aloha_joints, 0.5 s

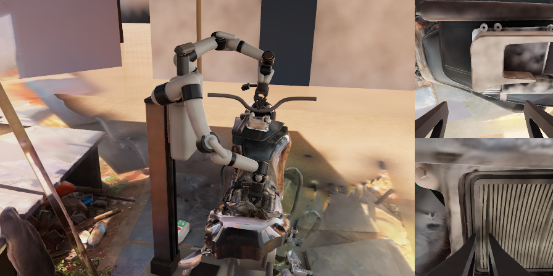R joints -21 13 -44 -65 -91 -60 -46, 398 -30 738, -15 13 -98, -9 99 14, 11. L joints -112 57 -108 -84 -19 -71 -53, 355 292 1157, -13 14 -98, -5 99 15, 71. Torso joints 720. Base. Camera 667 -1637 1674, -28 90 -34, 95 30 0
[-1.949, 0.987, -1.885, -1.469, -0.325, -1.247, -0.923, 0.78, -0.362, 0.230, -0.766, -1.129, -1.588, -1.044, -0.806, 0.12, 0.720, 0.000, 0.000, 0.000]

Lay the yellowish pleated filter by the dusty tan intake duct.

[-1.949, 0.987, -1.885, -1.469, -0.325, -1.247, -0.923, 0.80, -0.362, 0.258, -0.775, -1.164, -1.536, -1.038, -0.846, 0.13, 0.720, 0.000, 0.000, 0.001]
